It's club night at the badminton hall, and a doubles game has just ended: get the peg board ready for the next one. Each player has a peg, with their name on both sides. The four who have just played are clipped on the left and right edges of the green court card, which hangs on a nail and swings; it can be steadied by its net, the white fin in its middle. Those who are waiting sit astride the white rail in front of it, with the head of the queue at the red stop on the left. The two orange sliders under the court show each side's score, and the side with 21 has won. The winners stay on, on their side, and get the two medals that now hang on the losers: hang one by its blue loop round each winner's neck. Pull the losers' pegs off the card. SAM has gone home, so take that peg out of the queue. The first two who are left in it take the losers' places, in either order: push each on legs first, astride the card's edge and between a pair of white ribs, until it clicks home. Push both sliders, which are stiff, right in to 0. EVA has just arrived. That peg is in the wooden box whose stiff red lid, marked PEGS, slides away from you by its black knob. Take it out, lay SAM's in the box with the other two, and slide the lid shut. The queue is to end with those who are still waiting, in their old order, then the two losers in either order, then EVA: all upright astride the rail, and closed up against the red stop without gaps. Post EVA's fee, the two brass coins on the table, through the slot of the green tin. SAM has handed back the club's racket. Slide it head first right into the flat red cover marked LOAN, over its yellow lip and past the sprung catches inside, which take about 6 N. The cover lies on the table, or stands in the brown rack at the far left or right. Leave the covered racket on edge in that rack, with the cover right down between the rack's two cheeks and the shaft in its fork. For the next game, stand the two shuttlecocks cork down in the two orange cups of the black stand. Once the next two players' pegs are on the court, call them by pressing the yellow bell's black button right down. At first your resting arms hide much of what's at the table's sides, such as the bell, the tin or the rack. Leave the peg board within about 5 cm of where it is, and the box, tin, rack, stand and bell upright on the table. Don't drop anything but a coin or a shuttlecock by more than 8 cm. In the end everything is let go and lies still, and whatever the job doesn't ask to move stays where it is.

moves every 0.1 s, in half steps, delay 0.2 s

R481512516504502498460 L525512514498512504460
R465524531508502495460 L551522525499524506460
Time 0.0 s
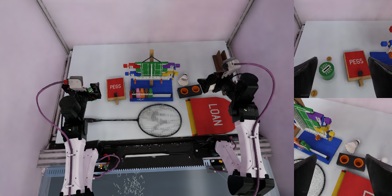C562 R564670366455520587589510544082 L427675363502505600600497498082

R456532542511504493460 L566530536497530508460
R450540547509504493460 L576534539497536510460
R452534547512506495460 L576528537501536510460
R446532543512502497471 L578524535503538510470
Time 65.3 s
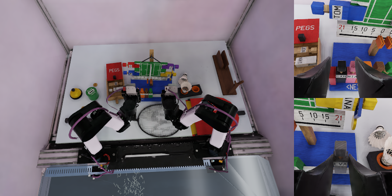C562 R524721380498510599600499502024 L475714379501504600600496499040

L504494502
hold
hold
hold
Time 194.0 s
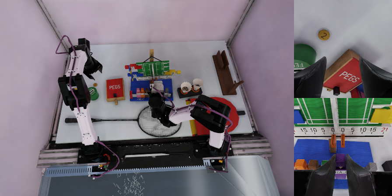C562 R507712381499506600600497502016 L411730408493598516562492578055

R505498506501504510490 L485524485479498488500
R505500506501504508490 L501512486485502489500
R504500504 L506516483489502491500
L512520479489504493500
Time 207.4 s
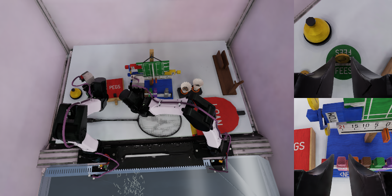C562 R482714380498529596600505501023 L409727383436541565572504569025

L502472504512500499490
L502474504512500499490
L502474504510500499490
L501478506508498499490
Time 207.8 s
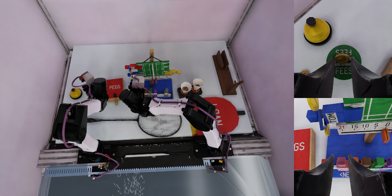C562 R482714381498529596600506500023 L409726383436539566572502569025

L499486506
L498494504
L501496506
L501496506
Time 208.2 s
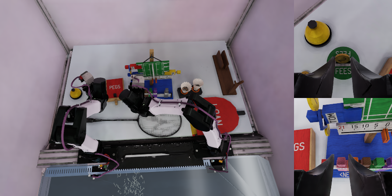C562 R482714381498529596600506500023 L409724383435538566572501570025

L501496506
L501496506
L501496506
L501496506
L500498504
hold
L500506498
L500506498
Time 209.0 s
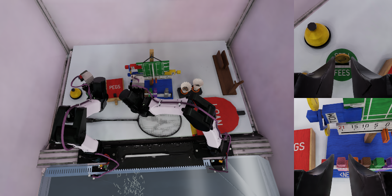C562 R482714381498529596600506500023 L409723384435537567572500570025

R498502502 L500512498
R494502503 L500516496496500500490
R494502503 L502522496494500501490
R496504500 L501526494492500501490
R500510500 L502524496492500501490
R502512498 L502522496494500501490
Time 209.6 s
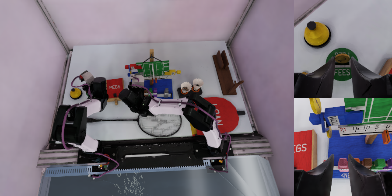C562 R481712381498529596600507500023 L409724384435538566572501570025

R502512500 L500520496494500501490
R502512500 L500518498
R502512500 L498516498494500501490
R502512500 L494516501
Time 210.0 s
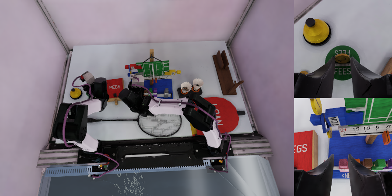C562 R481712381498529596600507500023 L409727384435540565572503570025

R502512498 L498512498
R502510500 L502510498
R502508500 L506510497
R502504500 L502510496
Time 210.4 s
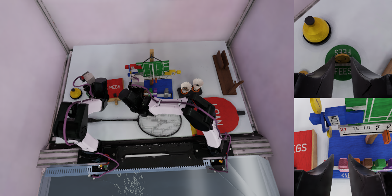C562 R481713381498529596600506500023 L409728384435540564572504570025

L502510496
L502508498
L502510498
L502510498
L502508498
L502508498
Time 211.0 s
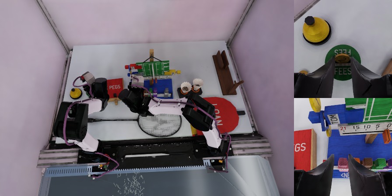C562 R481713381498529596600506500023 L409728384435540564571504570025

L502508496
L502508496
L502508498
L502508498
L502508498
R500514500 L502508496
R500522500498500496500 L502508496
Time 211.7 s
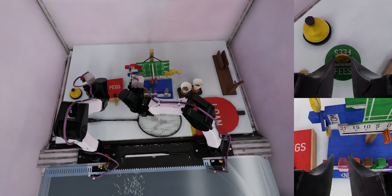C562 R481713381498529596600506500023 L409728384434540564571504570025

R500524500 L502508496
R500526500 L502508496
R500524500498500496500 L502508496
R500522498 L502508496
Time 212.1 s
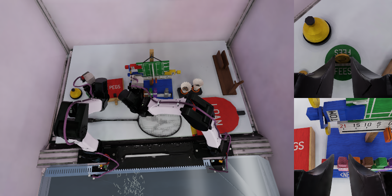C562 R481716381499530595600504500023 L409728384434540564571504570025

R500524498498500496500 L502508496
R500524498 L500506496
R500522500498500496500 L500506496
R500516500 L500506496
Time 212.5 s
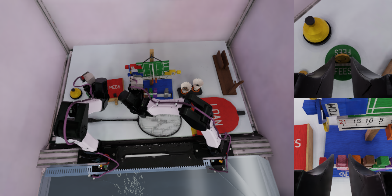C562 R481719381499531595600502500023 L409728384434540564571504570025

R500510500 L500506496
R500506500 L500506496
L500506496
L500506496
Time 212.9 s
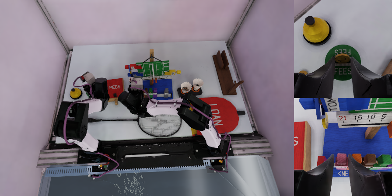C562 R481721381500531595600500500023 L409728384434540564571504570025

L500506496
L500506496
L500506496
L500506496
L500506496
L502506496
L502506498
L502506498
R500500500500500502477 L500504496496502500520
R500500500500500500477 L500506496496502500520
R500500500500500500485 L500506496496502500518
R500500500500500500486 L504506498
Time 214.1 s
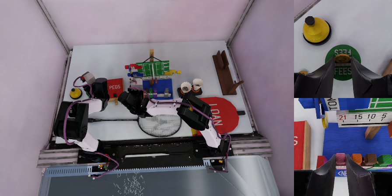C562 R481721381500531595600500500016 L409727384434539564571504571042

R500500500500500500486 L504506498
L504506498
L504506498
L504506498
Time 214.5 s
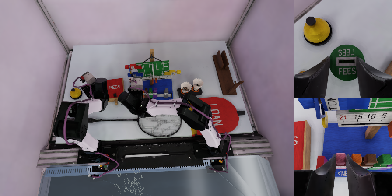C562 R482721381500532595600499500016 L408728384434539564571504571043

L502504498
R502486498500500498490 L502504498
R506472495497500494490 L502504498
R508458495497500494490 L504504498
R510442495497500492490 L504504498
R501416494500500500490 L501484492494502501500
R491388493503498508490 L501466486490500501500
R494376497505498528490 L513436493498502500500
R496370502504498546490 L524408502510500501500
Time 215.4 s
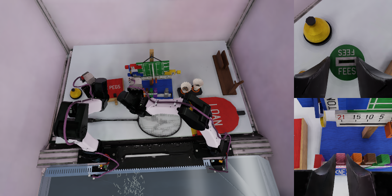C562 R482719380502534594600494500016 L409727383435541564572504570044

R498386504505496556490 L549404512522504504500
R500410504503496556490 L570400522534506503500
R505434508503496554490 L579394529546506502500
R499450510504498542490 L547396530546496500500
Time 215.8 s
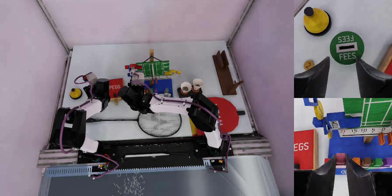C562 R482706379495533594599511502016 L417727379442548566579511561044

R501446510504498544490 L543396526548494500500
R503436508506496548490 L546398524550494497500
R511428507505496554490 L564398522552498497500
R509426509507496550490 L552402523550496495500
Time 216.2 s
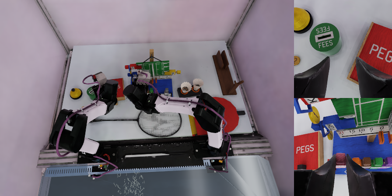C562 R484707379491533594597522502016 L428724379449545573584510553044

R515420511507496552490 L551398525553494491500
R523426506507494552490 L553394527555494489500
R536432503505494554490 L571392526557496487500
R526430504506494548490 L561396525553494485500
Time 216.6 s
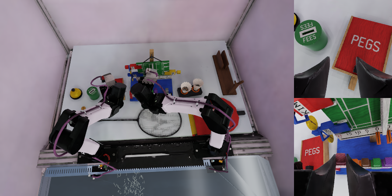C562 R488704380485532594593537502016 L439722379456541580589509544044

R533426505506494548490 L559398525551494483500
R542430502506492546490 L559398525551494483500
R562440498504492546490 L575396525553498483500
R550440501506494540490 L565400524548496481500
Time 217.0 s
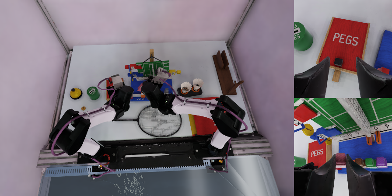C562 R497701379479531593585552502016 L452719378466534588594504535044

R548438500505492538490 L565398524547496482500
R548440496505490538490 L566394524547496482500
R566446492504488540490 L582390522548500481500
R550444495505490536490 L570390524546498480500
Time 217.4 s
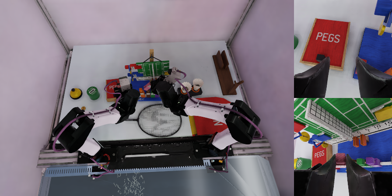C562 R507699379476530592580560502016 L461718378473530592596503527044

R546436496507488537490 L573382525546498476500
R544436496508486539490 L575376527548498473500
R562444494508486539490 L591376524548502471500
R546444496509488533490 L572384521544498472500
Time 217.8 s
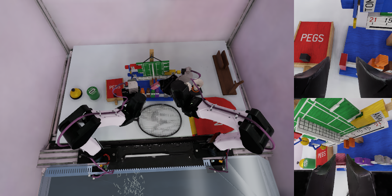C562 R520697378471528592571571501016 L475717377484524596599504515044

R540436498511488537490 L570384520541496470500
R540436502512488541490 L572382519541496470500
R559438507510492545490 L588382516541500468500
R551436507512494539490 L574390513537500468500
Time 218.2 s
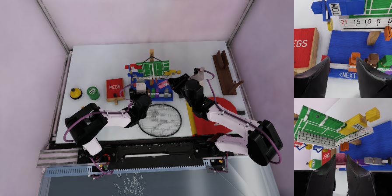C562 R531694379469525592561579499016 L486715377494518598600504506044

R537424511516492541490 L572394515533500469500
R529422513520490542490 L576396519533502467500
R540424520520494544490 L594398519531508467500
R549418534523498552490 L576404541529504467500
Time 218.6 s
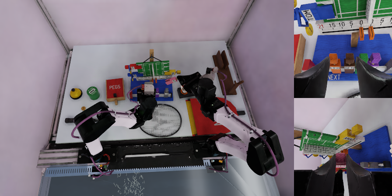C562 R539691381468521592549587498016 L495713377500514599600504500044

R540410540525496556490 L548402564527498467500
R521416532525492548490 L522398566525490466500
R513434531520492540490 L507398572525486466500
R508440525519492534490 L502400564525486466500
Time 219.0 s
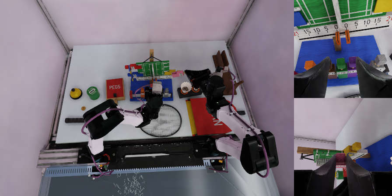C562 R550687389471513595530595496016 L505714382507512599600504492044

R513444529519494530490 L506402562525486468500
R515448527518496524490 L503404556523486470500
R497444516520494518490 L504402542523488470500
R483438510521494514490 L503402530523488470500
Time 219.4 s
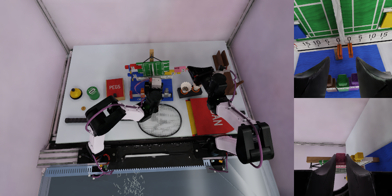C562 R553688394471511595516598494016 L504713389505511599600502494044

R474438504521492512490 L502406522523488472500
R474440504521494510490 L502408522523488472500
R472442505521494508490 L502408522523488472500
R470442507521494508490 L502408522523488472500
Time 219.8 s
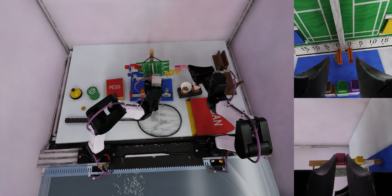C562 R552689395470510595513599494016 L504713389506511599600502494044

R477442508521496508490 L502412520522488472500
R483438508521498508490 L497426514520488474500
R489434507523500506490 L493448507514490481500
R492432505523500506490 L492464503511494487500
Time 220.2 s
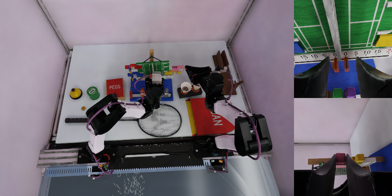C562 R548690395468510594511599493016 L506705392503504600600495497044

R494432505523500506490 L496476500507498491500
R494434505523498506490 L498482500504500496500
R492434505522498504490 L500488498
R492438505520498504490 L500494498
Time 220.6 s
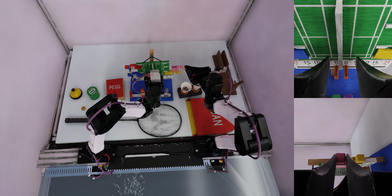C562 R548689395469508595510599495016 L505702392501501600600490499044

R494448503516498503490 L502496498
R498470500510498501490
R500488498 L502506500
R500498496 L502508500
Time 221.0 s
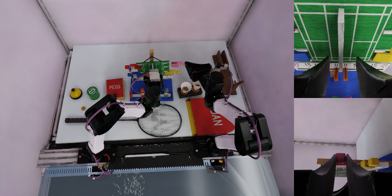C562 R548682396468500595509600503016 L505700392501500600599489499044

L502508500
L502508500
R500504498 L500506500
R502508500 L500506500
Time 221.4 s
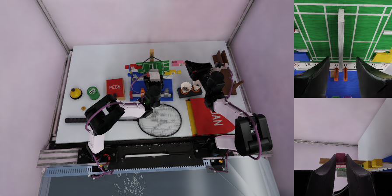C562 R548681396468499595509600504016 L505700392501500600599489499044

R502508500 L502504500
R502508500
R500508500
R500508500
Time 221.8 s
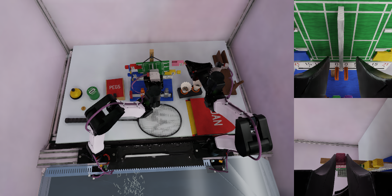C562 R548680396468499595509600504016 L505701392501501600600491499044

R498508500
R494510499 L500500500500500498460
R488510499 L498500500500500498460
R484510499 L498500500500500498468
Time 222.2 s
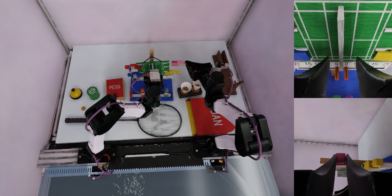C562 R548681396468499595509600504016 L505701392501501600600490499020

R482510500 L498500500500502500495
R486510499 L498500500500502500495
R496510504 L498500500500502500495
R503510506
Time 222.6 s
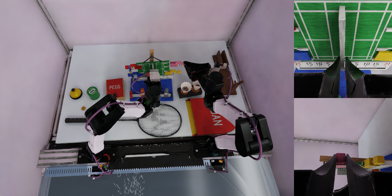C562 R545681395465499594509600504016 L504701392501501600600490499006

R503510506
R503510506
R503510506
R500510504
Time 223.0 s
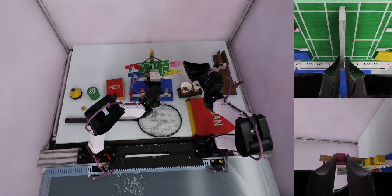C562 R545681395466500594509600504016 L504701392501501600600490499006

R500506502
hold
hold
hold
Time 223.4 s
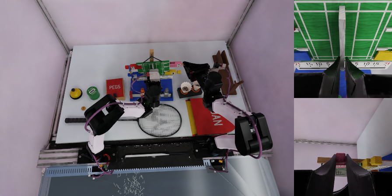C562 R545682396468501595509600502016 L504701392502501600600491498006

hold
hold
R500504498
R500506498
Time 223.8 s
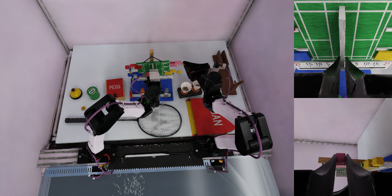C562 R545681396468499595509600504016 L504701392502501600600491498006

R500504498
hold
hold
hold
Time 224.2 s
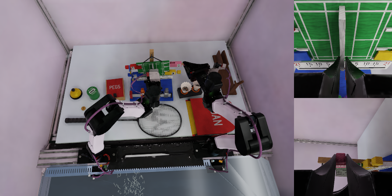C562 R545682396468500595509600503016 L504701392502501600600491498006

R498498500
R498494500502500502490
R498494500
R498494502
R500494502
R500494502
R500494502
R500494502
R500494502
R500496502
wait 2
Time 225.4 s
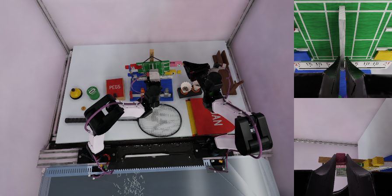C562 R545681396468499595509600504016 L504701392502501600600491498006

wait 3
R500498504
R500498504
R500496504
R500494502
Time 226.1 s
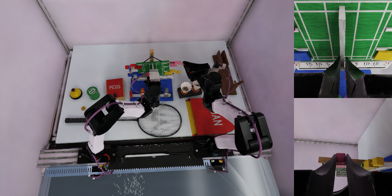C562 R545682396468499595509600504016 L504701392502501600600491498006

R500492502
R500492502
R500492502
R500492502
R500492502
R500492502
R500492502
R502496500
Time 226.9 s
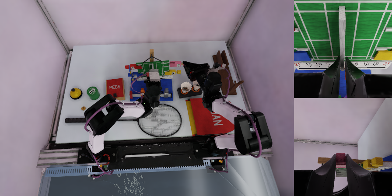C562 R545682396468499595509600504016 L504701392502501600600491498006

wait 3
R494500497
R487500493500496500490
R479500494498500500490
R471500493498504500490
R467502493
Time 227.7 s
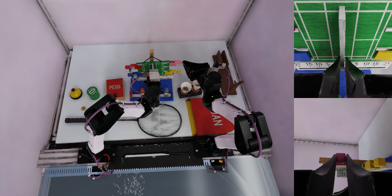C562 R544681396468499595508600504016 L504701392502501600600491498006

R471502495
R473504494498498500490
R471504493498494498490
R467502491500490498490
